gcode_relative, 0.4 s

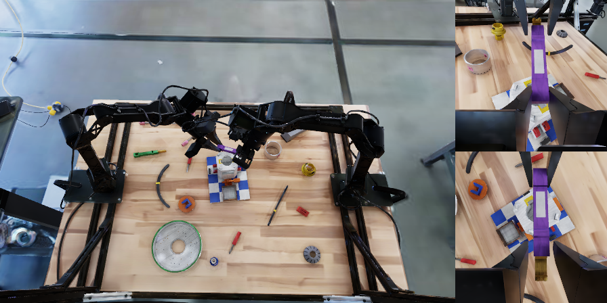R 71 -46 195, -1 34 -94, 90 -40 -16, 24. L 101 35 166, -41 -75 -52, -91 39 15, 16. Camera -314 6 1024, 42 0 -91, 1 -100 1

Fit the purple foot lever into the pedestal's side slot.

T1 G91 G1 X-0.3 Y-12.1 Z35.0 A0.0 B0.0 C0.0 S24.2
T2 G91 G1 X0.0 Y0.0 Z0.0 A0.0 B0.0 C0.0 S0.0
